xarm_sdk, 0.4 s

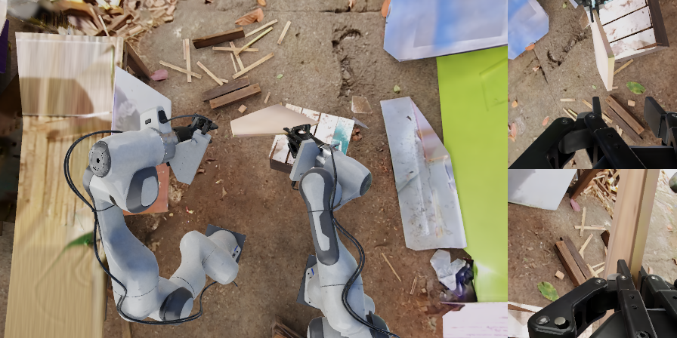R 527 103 708, 38 77 -52, 83 -4 55, 9. L 415 304 930, 44 -36 -82, -82 22 -53, 46. Camera 287 88 1794, 7 8 -99, 28 -96 -6
right.set_servo_cartesian([527.3, 103.0, 707.9, 133.5, -40.8, 122.2])
right.set_gripper_position(92)
left.set_servo_cartesian([415.4, 304.4, 930.1, -147.2, -11.5, -112.5])
left.set_gripper_position(444)

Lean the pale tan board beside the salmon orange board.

right.set_servo_cartesian([525.3, 137.1, 704.7, 126.6, -45.6, 123.6])
right.set_gripper_position(2)
left.set_servo_cartesian([416.1, 304.5, 930.1, -147.4, -11.3, -112.6])
left.set_gripper_position(435)
